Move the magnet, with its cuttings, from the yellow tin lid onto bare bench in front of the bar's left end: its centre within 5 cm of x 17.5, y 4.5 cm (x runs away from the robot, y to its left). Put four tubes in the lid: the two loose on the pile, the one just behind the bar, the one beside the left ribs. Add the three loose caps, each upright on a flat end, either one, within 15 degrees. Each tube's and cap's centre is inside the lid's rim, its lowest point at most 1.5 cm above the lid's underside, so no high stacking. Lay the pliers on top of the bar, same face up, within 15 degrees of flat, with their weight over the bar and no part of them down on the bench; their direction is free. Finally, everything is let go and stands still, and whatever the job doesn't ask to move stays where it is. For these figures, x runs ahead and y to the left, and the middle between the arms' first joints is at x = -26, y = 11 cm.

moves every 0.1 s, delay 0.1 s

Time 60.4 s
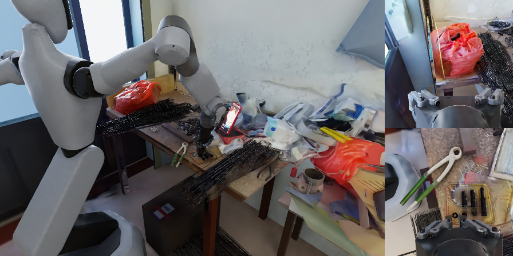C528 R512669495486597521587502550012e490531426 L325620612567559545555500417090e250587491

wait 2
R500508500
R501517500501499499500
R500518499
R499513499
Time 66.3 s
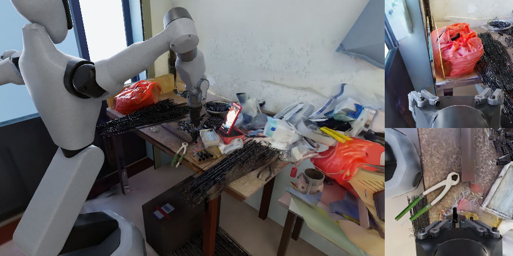C528 R507663511500600499580501560011e495527448 L325620612567559545555500417090e250587491

R501524480501509500500e501504498
R500516493501504500500e501497510
R500505495
hold
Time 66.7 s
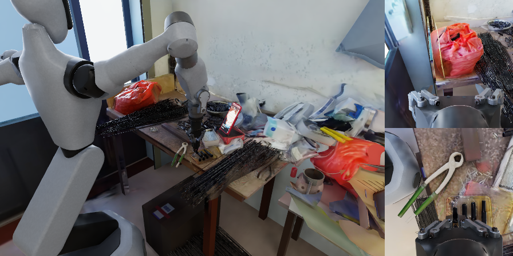C528 R508670503500600500587501550011e495529442 L325620612567559545555500417090e250587491

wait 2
R500508501
R500516501
R499516499e504500520
R500512500e501494522
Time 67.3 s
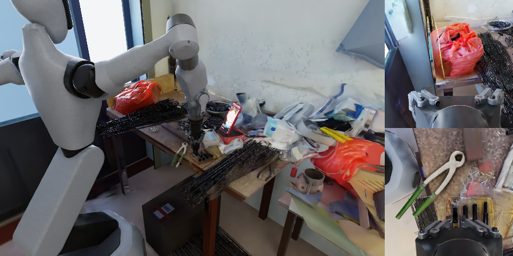C528 R507673503499600500586500550010e496530444 L325620612567559545555500417090e250587491

R503506498
R502504498
R502501500499500500509e498494513
R502500501500500500509e497491516
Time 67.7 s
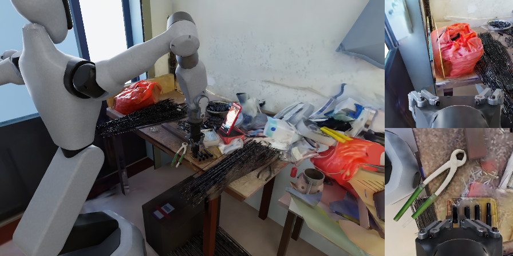C528 R507676503499600500586501550011e496529449 L325620612567559545555500417090e250587491

R504500499500500499507
R502501498
hold
R500499502
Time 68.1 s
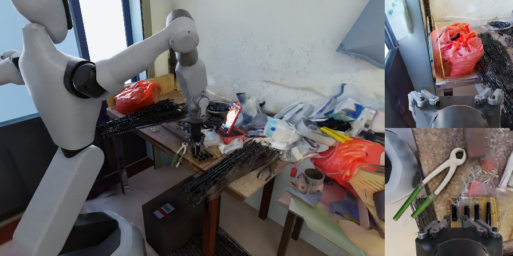C528 R508676503500600499586501550018e495527452 L325620612567559545555500417090e250587491

hold
hold
hold
hold
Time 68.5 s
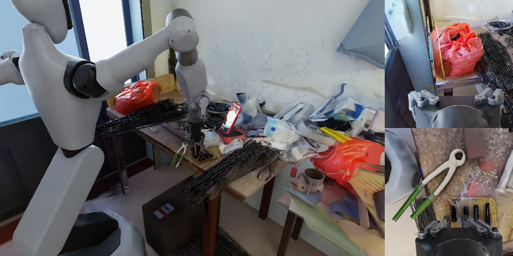C528 R508676503500600500586500550018e495526452 L325620612567559545555500417090e250587491

hold
R499487501500503501500
R498473501500506501500
R491472507500519499540
R481479510500530500540e492488495
R471489513500532501529e496494500
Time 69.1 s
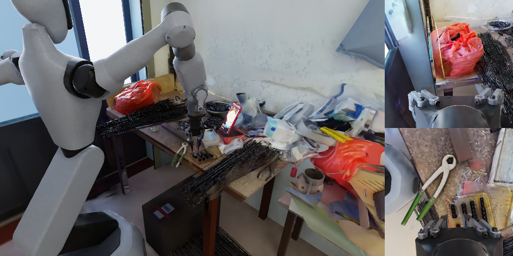C528 R506667504499600500595501531038e492523449 L325620612567559545555500417090e250587491

R474493512499532499510
R468498513500532501500
R468500513500532501500e494487525
R469502513500532501500e488479540
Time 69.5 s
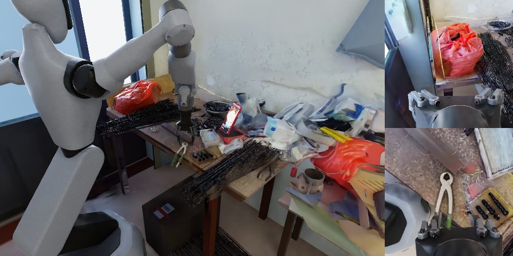C528 R493665511498600501597502475057e491520453 L325620612567559545555500417090e250587491

R472502511499531500500
R475508507498528500500
R479512507499525500500
R487510503499514500500
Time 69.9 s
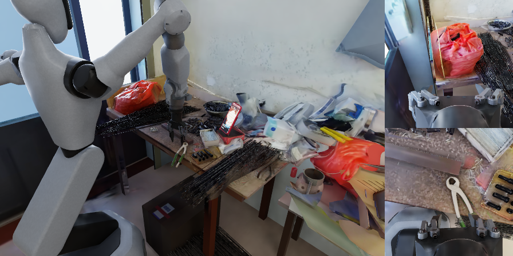C528 R485666515499600501580501440057e488515464 L325620612567559545555500417090e250587491

R494504500499503501500
Re502503497
hold
hold
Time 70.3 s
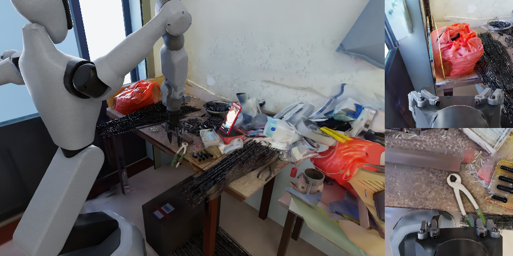C528 R482668516499600500575501434057e489516466 L325620612567559545555500417090e250587491

hold
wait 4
R507500496500485500500
R514501492500471499500
R518503490501469499500
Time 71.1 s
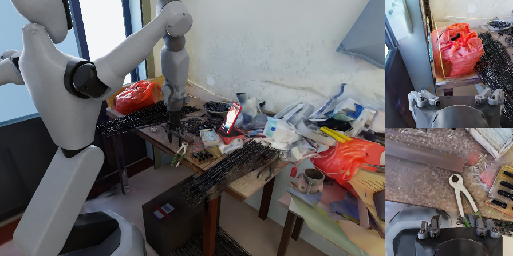C528 R484668515499600500585501447057e490517465 L325620612567559545555500417090e250587491

R518504491501470500500
R512512493500484501500e498499514
R506519497500497500500e497498532
R503519496
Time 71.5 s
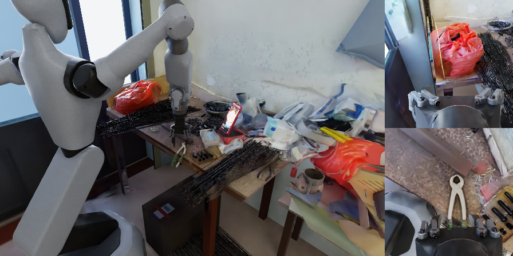C528 R490673513499600501597501477057e491519464 L325620612567559545555500417090e250587491

R500514496
R501507500e496498518
R501503501e493494519
R502501499499500500460
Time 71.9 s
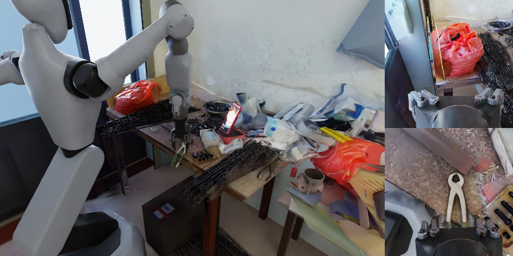C528 R490676512499600501597501477057e491520471 L325620612567559545555500417090e250587491

R501501498499500500460
R500500499500500500460
R499500499500500500460e496497506
R500500499500500500460e496497506
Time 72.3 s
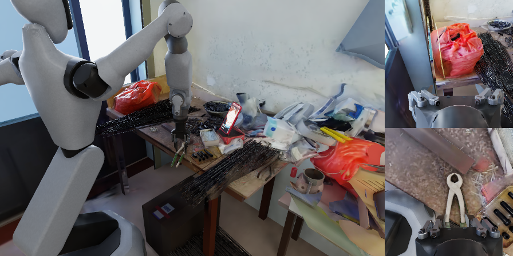C528 R490676512499600500597501477041e490519474 L325620612567559545555500417090e250587491

R500500499500500500460
hold
R499487499
R499473499
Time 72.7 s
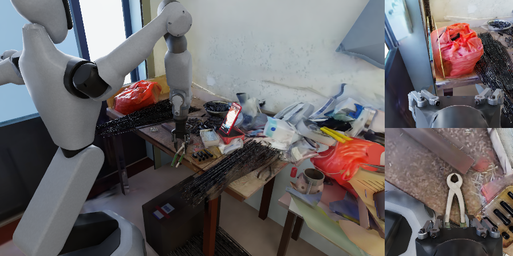C528 R490676511499600500597501477041e488517475 L325620612567559545555500417090e250587491

R498468517500490500490
R496472532500481499490e474477524
R495482546501477499490e474484541
R495489550501477499490
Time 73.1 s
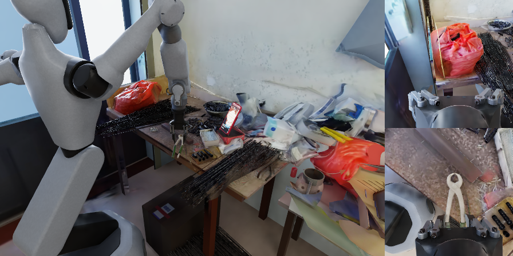C528 R488666518498600499600502494041e482511478 L325620612567559545555500417090e250587491

R494496550501477499490
R493498551501477499490e481503542
R492499551500477500490e480505543
R493499551500476499490
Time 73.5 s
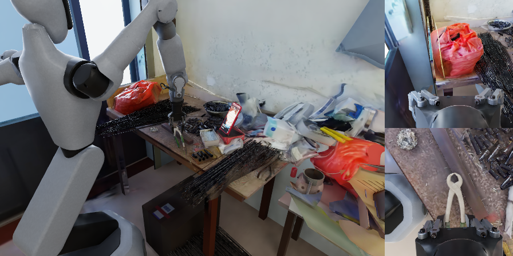C528 R484664537499600498596501527041e475511493 L325620612567559545555500417090e250587491

R494500552501477499490
R492501552501477500490
R494504542501482500490e500517520
R496508532501487500490e506518513
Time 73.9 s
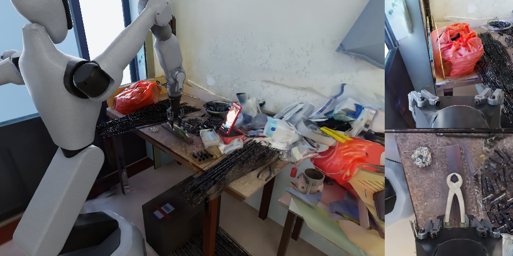C528 R481665556500600498582501557041e470515506 L325620612567559545555500417090e250587491

R497506516500494500490
R498501508
R499498504
R499498503
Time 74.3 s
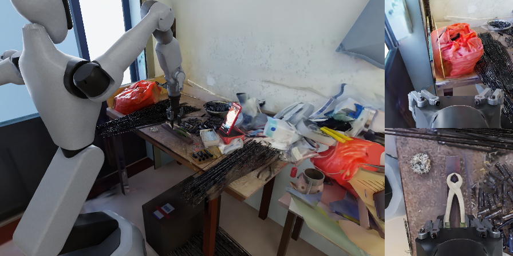C528 R481667561501600498578501563041e472519509 L325620612567559545555500417090e250587491

R499499503
R499499502
R499499502
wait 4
R499505500
R498510499
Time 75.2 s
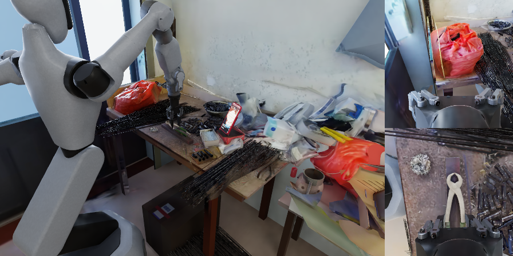C528 R480667562501600498577501563041e472519509 L325620612567559545555500417090e250587491

R499512498e511510499
R499510498e512510497
R500506500
R500503500
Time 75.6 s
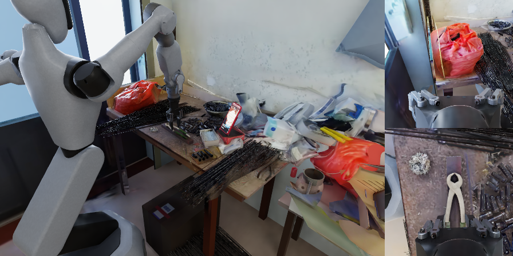C528 R480670561500600498577501563041e474522509 L325620612567559545555500417090e250587491

R501502499500500500514
R501502499500500500513
R501501499500500500512
hold
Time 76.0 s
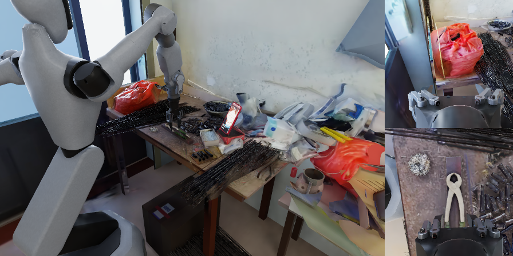C528 R480670562500600499577501563052e475522509 L325620612567559545555500417090e250587491

hold
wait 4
R500486499
R500471499
R509456489501500500537
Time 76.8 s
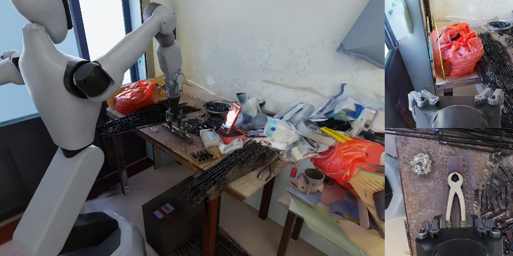C528 R480666561500600498577501563053e474518505 L325620612567559545555500417090e250587491

R516451476501500501537
R524458460502500502527
R528467451504500502509
R530476442503501503500
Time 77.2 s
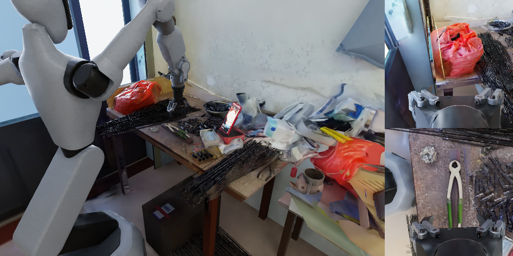C528 R487651550499600501576500564089e474509490 L325620612567559545555500417090e250587491

R530479442503501503500
R531480443503501503500e509495431
R531480443503501503500e507500430
R529482447504502504500
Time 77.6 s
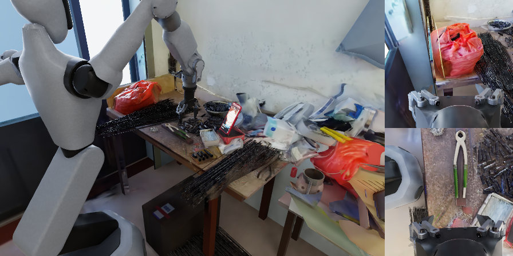C528 R500642527495600505576501565089e477504465 L325620612567559545555500417090e250587491

R529482449504501503500
R524485459503501502500
R520488470
R511493485
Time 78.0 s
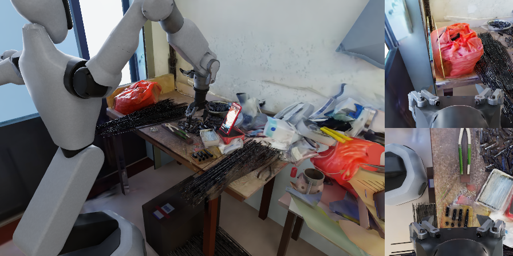C528 R509636509491599510576501564089e476504445 L325620612567559545555500417090e250587491

R505497495e501503491
Re502503494
R501498501
R501498501
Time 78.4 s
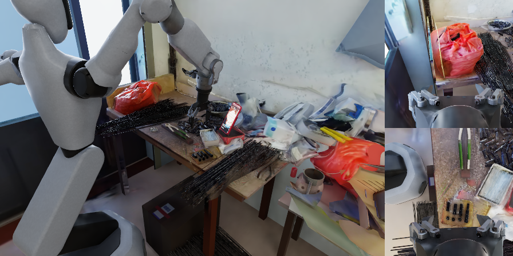C528 R511636506490599510577501564089e476505442 L325620612567559545555500417090e250587491

R501498501
hold
hold
hold
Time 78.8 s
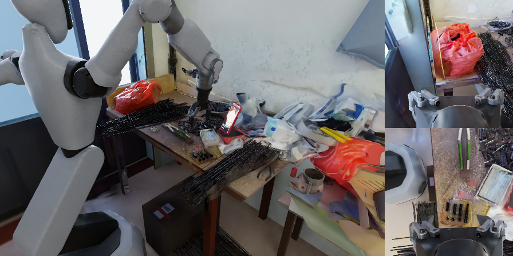C528 R511635506491599510577501564089e476505442 L325620612567559545555500417090e250587491

hold
hold
hold
hold
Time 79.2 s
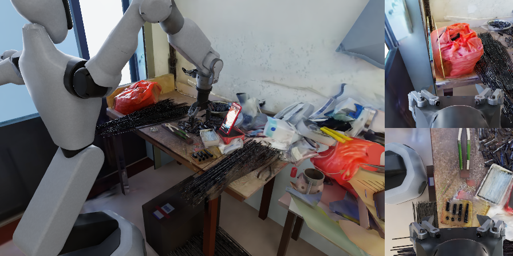C528 R511635506491599510577501564089e476505442 L325620612567559545555500417090e250587491

hold
hold
hold
hold
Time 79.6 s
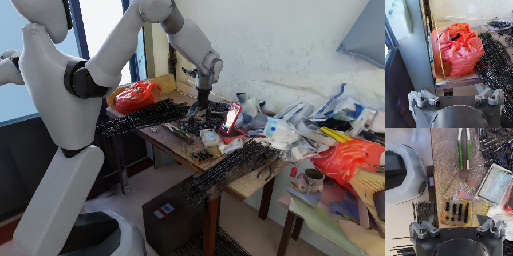C528 R511635506491599510577501564089e476505442 L325620612567559545555500417090e250587491

done
